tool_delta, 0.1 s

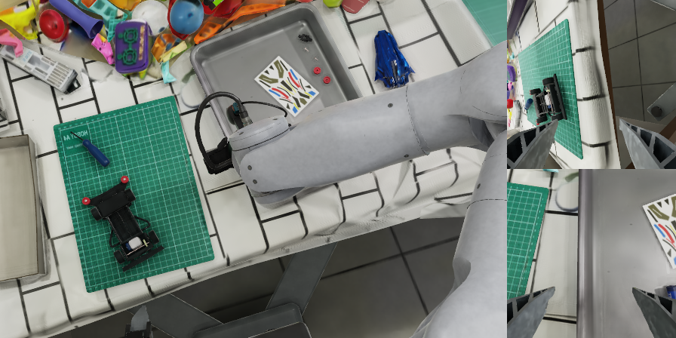R -18 1035 285, -14 93 34, 92 -1 40, 71. L -175 1061 -1, -9 67 74, 8 74 -66, 58. Camera 1105, 0 97 23, 100 0 0

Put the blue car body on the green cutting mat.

R502529502499501503501 L500500500500500500501
